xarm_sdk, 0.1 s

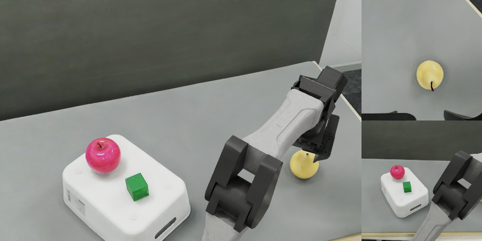R 145 -441 129, 25 -35 -90, -83 -55 -2, 74. Camera -241 175 961, 56 -40 -73, -59 -81 0
arm.set_servo_cartesian([145.0, -440.9, 129.1, -178.9, -25.8, -56.9])
arm.set_gripper_position(850)

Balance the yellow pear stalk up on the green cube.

arm.set_servo_cartesian([141.8, -469.5, 112.0, -180.1, -27.9, -59.8])
